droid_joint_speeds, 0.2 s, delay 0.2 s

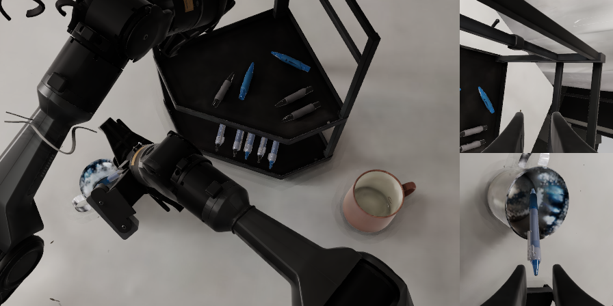R joints 59 120 -105 -2 48 -87, 306 151 143, 30 39 -87, 50 71 49, 22. L joints -32 109 -128 -1 61 -78, 460 23 384, 68 -40 -62, 41 -49 77, 23. Camera 3 -32 980, 38 5 -92, 12 -99 0

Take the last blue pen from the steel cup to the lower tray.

[0.02, 0.13, 0.00, -0.04, -0.12, 0.01, 0.69, 0.00, 0.00, 0.00, 0.00, 0.00, 0.00, 0.77]
